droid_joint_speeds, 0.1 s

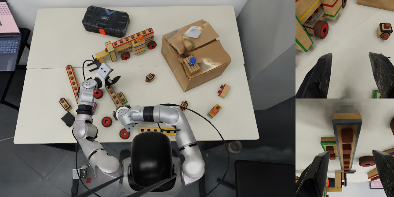R joints -104 -2 96 23 -37 -17 51, 288 141 58, 43 25 -87, -49 87 1, 55. L joints -67 48 -36 46 -39 21 -47, 455 162 113, 61 -62 -49, -71 -70 0, 47. Camera 14 3 1034, 32 0 -95, -2 -100 -1

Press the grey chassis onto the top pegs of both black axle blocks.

[0.09, 0.21, 0.12, 0.46, -0.08, -0.12, -0.25, 0.32, 0.00, 0.00, 0.00, 0.00, 0.00, 0.00, 0.00, 0.41]
